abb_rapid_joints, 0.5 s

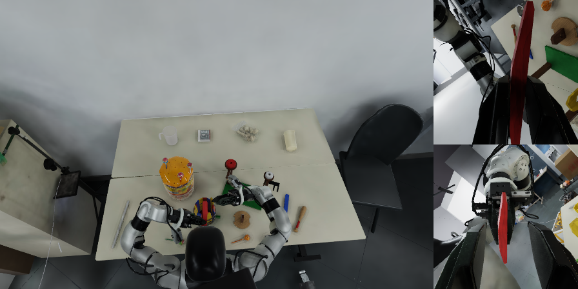R joints -71 -58 45 19 100 55 78, 244 -32 256, -27 93 24, 53 35 -77, 34. L joints -68 67 -22 -14 -5 -70 -55, 176 23 238, -7 -87 -49, 55 38 -75, 12. Camera -106 -13 1159, 57 -3 -82, -5 -100 0
T_ROB_R: MoveAbsJ [-71.3,-57.7,44.8,18.6,100.3,54.6,77.7], vmax, fine, tool0;
T_ROB_R: g_MoveTo 33.9;
T_ROB_L: MoveAbsJ [-68.1,66.7,-21.8,-13.6,-5.0,-69.6,-54.8], vmax, fine, tool0;
T_ROB_L: g_MoveTo 11.5;

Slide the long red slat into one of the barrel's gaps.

T_ROB_R: MoveAbsJ [-71.9,-57.2,44.4,18.8,100.4,54.8,77.6], vmax, fine, tool0;
T_ROB_R: g_MoveTo 33.0;
T_ROB_L: MoveAbsJ [-68.6,66.6,-22.0,-13.1,-5.6,-69.6,-54.8], vmax, fine, tool0;
T_ROB_L: g_MoveTo 0.0;
